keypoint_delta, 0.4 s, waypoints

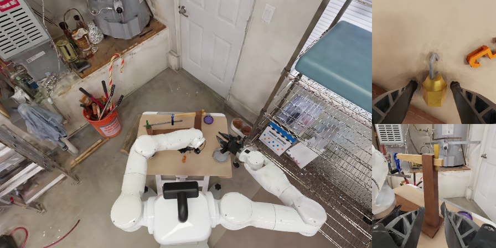R 209 1045 538, -61 28 74, 77 1 64, 21. L 23 1259 549, -19 97 18, -70 0 -71, 52. Camera 1283, 2 86 50, 100 -2 0

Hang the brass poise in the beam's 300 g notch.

R500500500497500498504500503 L499506501497500496504500503
